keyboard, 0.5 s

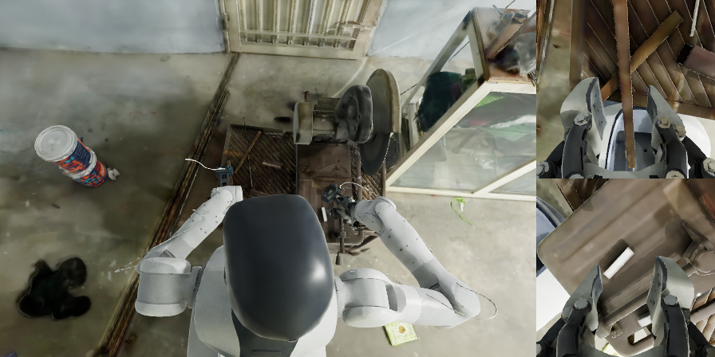R 270 1193 357, -46 81 36, 62 0 79, 45. L -131 1264 423, -4 93 35, 99 -1 12, 42. Camera 1343, 2 93 37, 100 -2 0

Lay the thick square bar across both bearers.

L> a1 f33 w5 k3 x2
